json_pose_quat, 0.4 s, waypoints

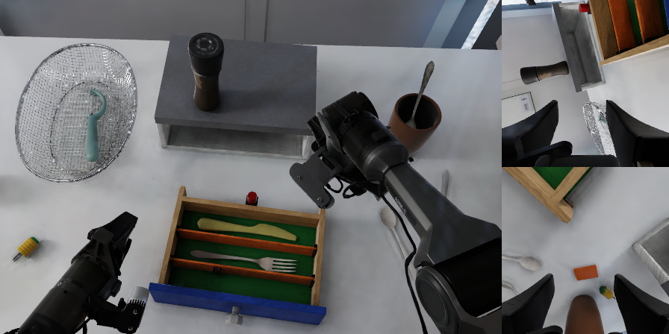R 430 -161 93, 19 -17 -97, 77 64 4, 66. L 284 180 143, 88 -35 -33, -23 28 -93, 54. Camera 5 7 861, 49 -1 -87, 2 -100 3
{"right": {"position": [0.430, -0.161, 0.093], "rotation": [0.124, 0.422, 0.897, -0.035], "gripper": 0.066}, "left": {"position": [0.284, 0.180, 0.143], "rotation": [0.365, -0.395, 0.713, -0.451], "gripper": 0.054}}

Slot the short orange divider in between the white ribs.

{"right": {"position": [0.459, -0.192, 0.092], "rotation": [0.162, 0.354, 0.920, -0.052]}, "left": {"rotation": [0.366, -0.394, 0.713, -0.450]}}
